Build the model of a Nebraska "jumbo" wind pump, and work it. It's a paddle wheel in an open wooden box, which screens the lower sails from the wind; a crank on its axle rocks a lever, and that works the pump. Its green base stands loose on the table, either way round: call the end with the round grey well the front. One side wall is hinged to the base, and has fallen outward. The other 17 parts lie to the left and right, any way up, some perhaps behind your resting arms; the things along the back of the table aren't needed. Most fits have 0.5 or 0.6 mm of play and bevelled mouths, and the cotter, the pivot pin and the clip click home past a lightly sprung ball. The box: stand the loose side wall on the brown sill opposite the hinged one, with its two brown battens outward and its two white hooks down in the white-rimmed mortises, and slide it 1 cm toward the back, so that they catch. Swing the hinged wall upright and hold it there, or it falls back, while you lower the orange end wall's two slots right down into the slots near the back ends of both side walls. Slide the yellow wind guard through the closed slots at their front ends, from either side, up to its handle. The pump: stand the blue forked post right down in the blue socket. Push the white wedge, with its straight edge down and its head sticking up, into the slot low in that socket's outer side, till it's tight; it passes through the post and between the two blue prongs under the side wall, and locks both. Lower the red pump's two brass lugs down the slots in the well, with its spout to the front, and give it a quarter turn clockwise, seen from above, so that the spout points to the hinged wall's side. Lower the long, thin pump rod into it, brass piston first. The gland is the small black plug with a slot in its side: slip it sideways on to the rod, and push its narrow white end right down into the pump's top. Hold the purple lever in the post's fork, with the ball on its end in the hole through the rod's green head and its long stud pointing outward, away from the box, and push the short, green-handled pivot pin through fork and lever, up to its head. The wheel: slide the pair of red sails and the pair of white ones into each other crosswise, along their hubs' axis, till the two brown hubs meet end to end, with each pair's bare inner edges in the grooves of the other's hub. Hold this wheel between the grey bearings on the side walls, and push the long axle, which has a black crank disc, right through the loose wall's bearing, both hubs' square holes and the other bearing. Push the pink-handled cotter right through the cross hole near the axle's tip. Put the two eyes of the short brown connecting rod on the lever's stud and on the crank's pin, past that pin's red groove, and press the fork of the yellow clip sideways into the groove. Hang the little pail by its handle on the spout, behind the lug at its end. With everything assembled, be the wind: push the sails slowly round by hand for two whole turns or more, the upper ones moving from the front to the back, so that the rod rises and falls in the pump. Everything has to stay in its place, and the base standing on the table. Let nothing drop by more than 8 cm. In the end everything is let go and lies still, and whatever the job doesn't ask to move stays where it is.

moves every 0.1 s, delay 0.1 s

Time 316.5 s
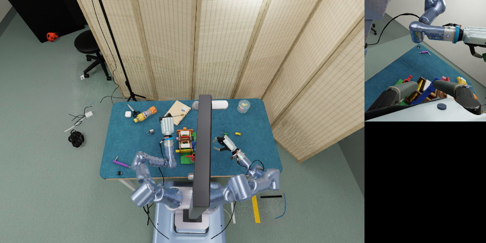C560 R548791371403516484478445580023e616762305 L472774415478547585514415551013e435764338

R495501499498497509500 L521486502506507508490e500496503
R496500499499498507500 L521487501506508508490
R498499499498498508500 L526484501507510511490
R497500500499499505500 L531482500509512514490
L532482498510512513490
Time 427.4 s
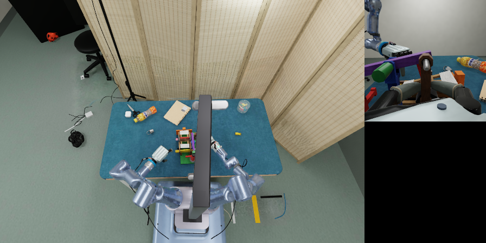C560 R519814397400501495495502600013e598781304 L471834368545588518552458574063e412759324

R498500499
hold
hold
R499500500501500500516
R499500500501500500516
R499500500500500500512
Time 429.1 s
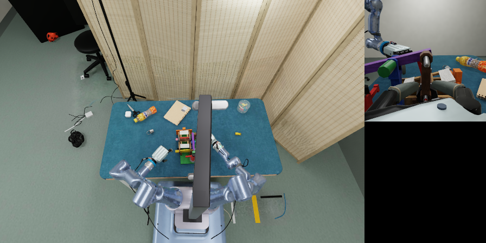C560 R524814397400501496496502600019e600779304 L470834368545588518552458574063e412759324

R507500500
R507500500
R507500500
R504500499
hold
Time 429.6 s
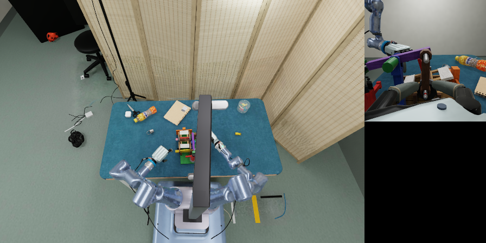C560 R527814398400501496496502600019e602778305 L470834368545588518552458574063e411758324

hold
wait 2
R505502502500500497510 L491488502500499503500
R509504504500500493510 L482476504501497507500
R509504505500501493507 L481476505501497506500
R510504505500501492500 L481476504501497505500
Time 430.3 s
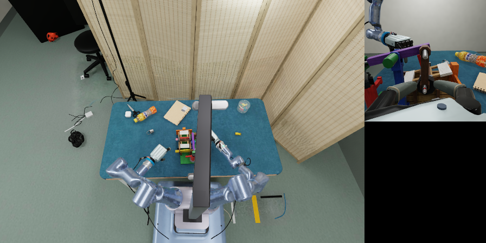C560 R529815398400506496496502600025e603777305 L466829369539590521552460575063e409752325

R514507506499501490500 L479474504502497507500
R517507507499501489500 L478470505502496507500
R511504505500501493500 L485480504501497505500
R512504505500501493500 L485480504501498505500
R517506506500501490500 L482475503501498506500
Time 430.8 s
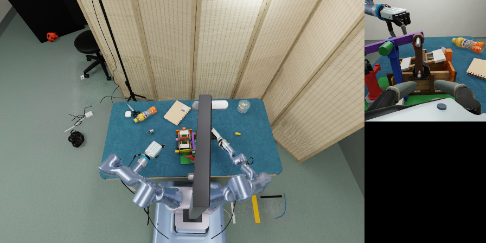C560 R534818401402521497497503600026e606775304 L457817371528593525552464577063e404737326

R521507507500501488500 L478469505501497507500
R514504505500501492500 L485480504501497505500
R515505505499501492500 L485480504501497505500
R519506505499501490500 L482476503501497506500
R524507507500501488500 L477470506502497508500
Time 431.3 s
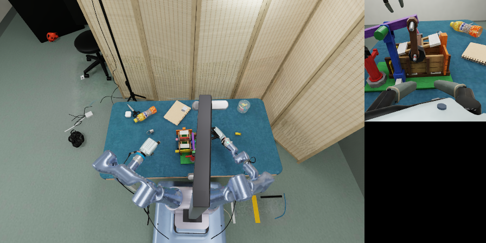C560 R543821404407537498500503600026e608773305 L448806372518595527552468579063e403723325

R515504505500500492500 L485481504501498505500
R516505505500500492500 L486480504501498505500
R521506506500501489500 L482476503501497506500
R526508507499502487500 L478469505502496508500
R517504505500501492500 L486480503501498506500
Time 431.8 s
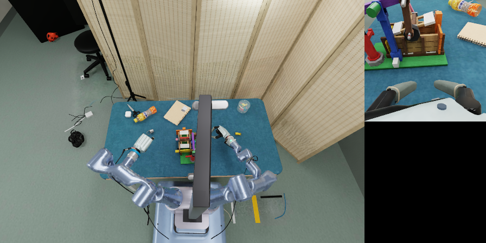C560 R553825407415553499501503600026e610770306 L439794374506595530551471581063e405707321

R521505505500501491500 L486480504502498505500
R528508507500501488500 L482476503501497506500
R529507507499501488500 L482476504502497506500
R529507507499501488500 L492487502501499504500
R532508507500501486500 L499498499
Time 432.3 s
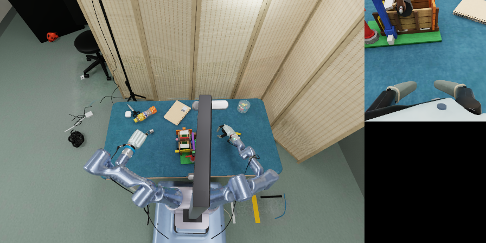C560 R566828410427569500503503600026e612767307 L430783376494594533550474583064e408695315

R530508506500501487500 L502501499
R531507506500501488500
R533507507500501487500
R532507506499501488500
R531505506499501488500
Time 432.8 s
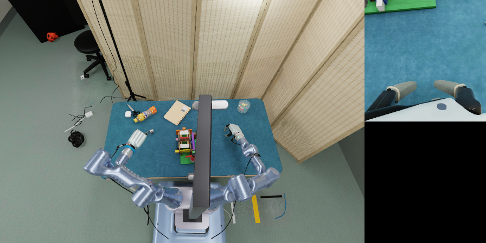C560 R580832413443582501506502600026e613765309 L430783376494594533550475583064e409694315

R534505506500501486500e498501503
R534506506500501487500e497503502
R528504506500502491500
R523503505499502492500
R519502504500501493500
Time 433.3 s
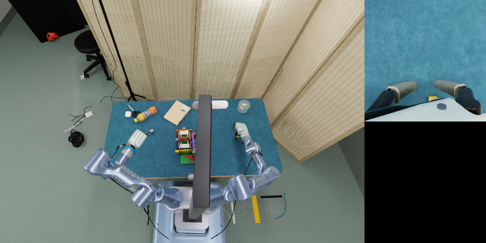C560 R596835416461592502508501600026e613764311 L430783376494594532550475583064e409694315

R516501503500501494500
R511501502500500496500
R508501502500500497500
R508500502500500497500
R508500502500500497500
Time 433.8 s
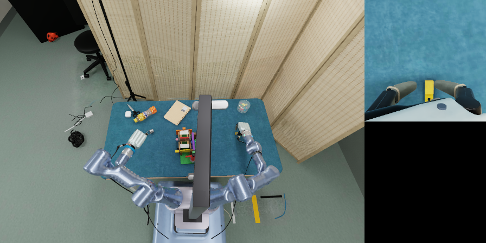C560 R603836417469595502509501600026e612764312 L430783376494594532550475583064e409694315

R507499502500500497500
R508500502500500497500
R508499502500500497500
R507499502
R503499501
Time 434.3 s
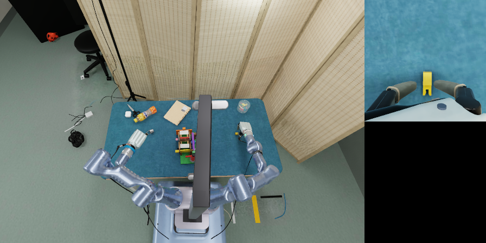C560 R606836417473596502509500600026e612764313 L430783376494594532550475583064e409694315

hold
hold
hold
R499510501
R498518501
R497520500
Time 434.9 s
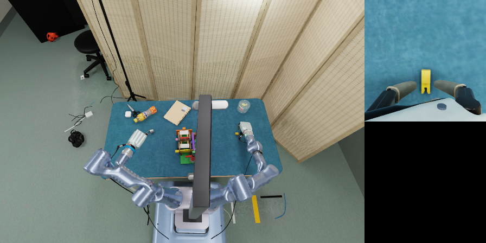C560 R607838418474597502509500600026e611764313 L430783376494594532550475583064e409694315

R497515501
R498508501
R497507500
R497507501
R497508501
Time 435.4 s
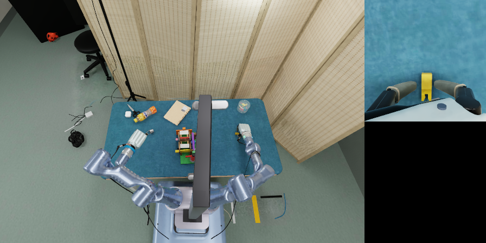C560 R607844418474597502509500600026e607768314 L430783376494594532550475583064e409694315

R497507501
R497507501
R497508500
R497505501
R498502501500500499471
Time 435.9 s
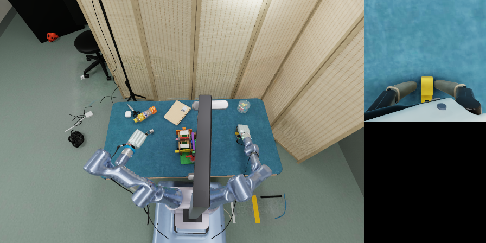C560 R606848418474597502509500600026e605770315 L430783376494594532550475583064e409694315

R499500501500500499471
R499501500500501500488
R499501500500501500488
R499501500500500501488
hold
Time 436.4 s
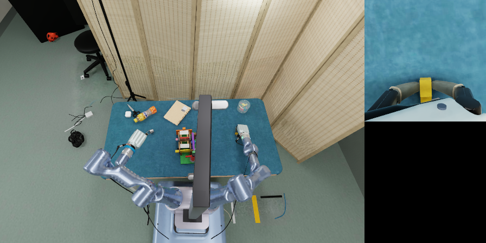C560 R605848418475597502509500600016e604771315 L430783376494594532551475583064e409694315

hold
hold
hold
R500494499
R500488499
R501479500
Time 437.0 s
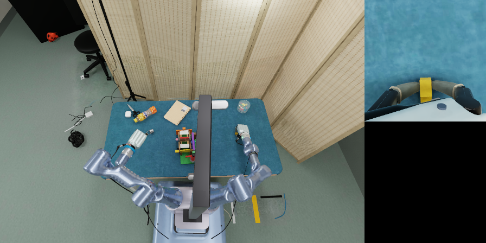C560 R605846418474597502509500600016e605770315 L430783376494594532551475583064e409694315

R502474500
R502482500
R502494499
R501501499
hold
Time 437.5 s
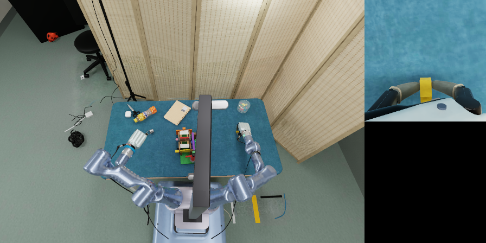C560 R605839418474597502509500600016e610767313 L430783376494594532551475583064e409694315

hold
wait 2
R492497498500500504490
R484494496500500508490
R476491494501499512490
R473490493501499515490
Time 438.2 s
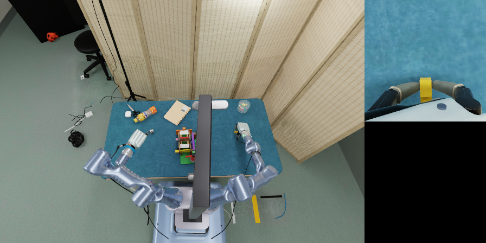C560 R600838417466594502509501600016e611765312 L430783376494594532551475583064e409694315

R469489492501499517490
R468488492501499518490
R480493495500499511490
R481493495500499510490
R473489494501499515490
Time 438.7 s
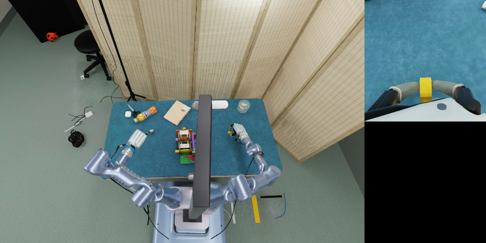C560 R586833413442581502508503600016e615762310 L430783376494594532551475583064e409694315

R478492495501498511490
R480493494501499510490
R473490493501499515490
R478492495501499511490
R480493495500499510490
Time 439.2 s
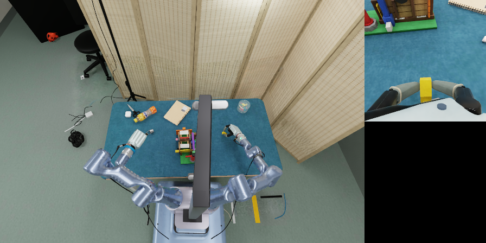C560 R574829410425566501505503600016e616761310 L430783376494594532551475583064e409694315

R472489494501499516490
R479493495501498511490
R479493495501499511490
R472490494501499515490
R477493494501499511490
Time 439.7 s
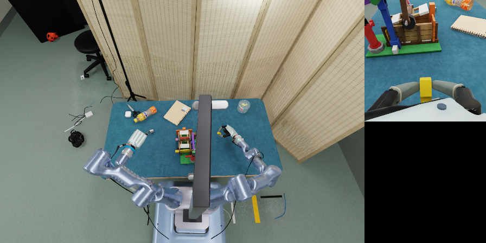C560 R564824408413549501503504600016e615761310 L430783376494594532551475583064e409694315

R478494494500499511490
R472490494500499516490e495505503
R478493495501499511490
R477493495501499511490
R472490494501499515490
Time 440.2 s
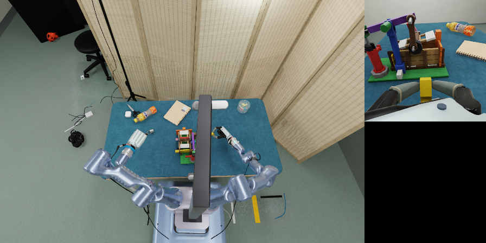C560 R552821405404529500501504600016e613764310 L430783376494594532551475583064e409694315

R478493494501499511490
R477492494501499511490
R471489494501499516490
R477493494500499511490
R478493495500499511490
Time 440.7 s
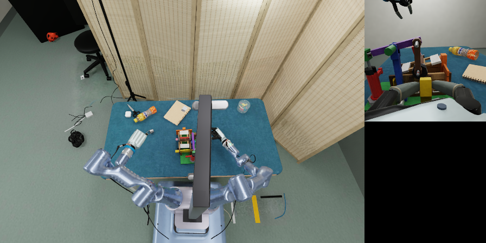C560 R540816402400506498498504600016e608770310 L430783376494594532551475583064e409694315

R476491495501500514490
R476493494501499511490
R480494495501499509490
R484494497501499509490
R484495496500499508490
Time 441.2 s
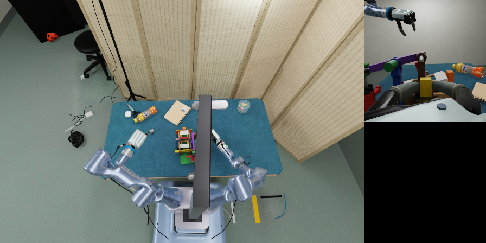C560 R531813399401488498497503600016e603775311 L430783376494594532551475583064e409694315

R487495497501499506490
R491497498500500504490
R492498498500500503490
R492497498500500504490
R493497499501500505490
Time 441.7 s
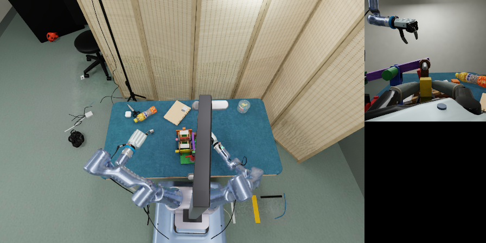C560 R525811398402479497496503600016e599777312 L430783376494594532551475583064e409694315

R493496498501500504490
R492497497500499504490
R494498498e498499505
R497500499
hold
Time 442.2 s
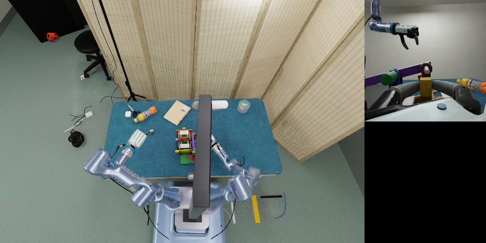C560 R522810397404473496495503600016e597778313 L430783376494594532551475583064e409694315

hold
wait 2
R499502500500500497490
R499505500499500495490
R500507501
R502508501
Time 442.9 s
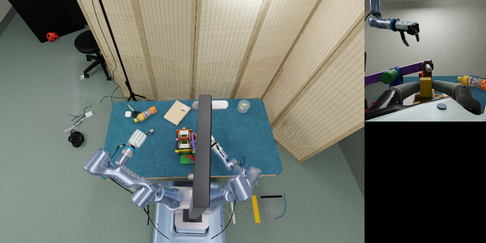C560 R522811397403477496495503600016e597778313 L430783376494594532551475583064e409694315

R500506500
R498502499
hold
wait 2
R499503499
R499505499
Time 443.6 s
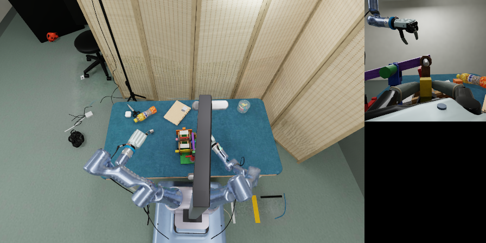C560 R523813397403477497496503600016e596778313 L430783376494594532551475583064e409694315

R498508499
R498510499499500500490
R498510499
R498509498
R498509498498500498490
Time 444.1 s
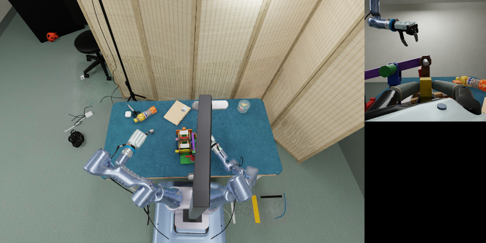C560 R523813398403474497496502600016e594779314 L430783376494594532551475583064e409694315

R498509498498500498490
R498509498497499498490
R498509498498499498490
R498509498498499498490
R498509498498500497490
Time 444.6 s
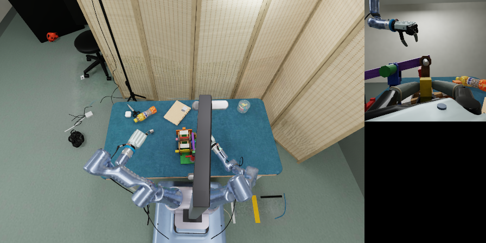C560 R523813398403474497496502600016e594779314 L430783376494594532551475583064e409694315

R498509498498500497490
R498509498498499498490
R498509498498499498490
R498509498498499498490
R498509498498499498490
